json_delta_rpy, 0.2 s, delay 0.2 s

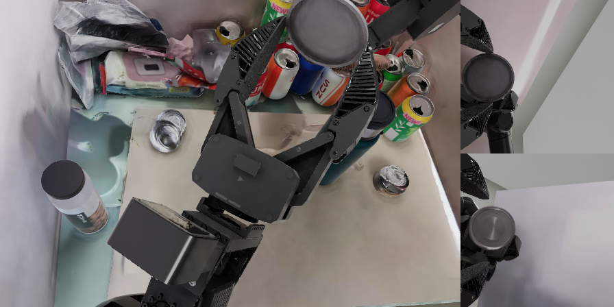R 384 58 476, -46 89 6, 10 12 -99, 87. L 372 76 480, 78 -45 43, -58 -77 25, 71. Camera 154 203 706, 42 -15 -89, -7 -99 14

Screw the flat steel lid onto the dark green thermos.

{"right": {"position": {"x": -1.9, "y": 3.0, "z": 0.6}, "grip": 0.93}, "left": {"grip": 0.33}}
